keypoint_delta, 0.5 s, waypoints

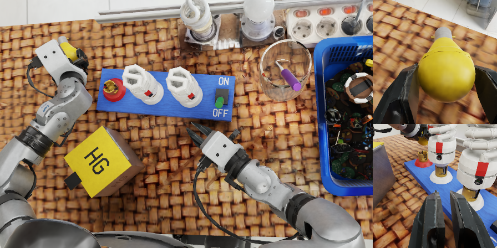R -127 757 109, -76 18 63, 64 1 77, 9. L -425 798 289, -40 57 72, 88 2 47, 52. Camera 853, -18 97 15, 98 18 0

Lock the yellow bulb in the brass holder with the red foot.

R500500500503500503497500496 L501479500491501494510503503
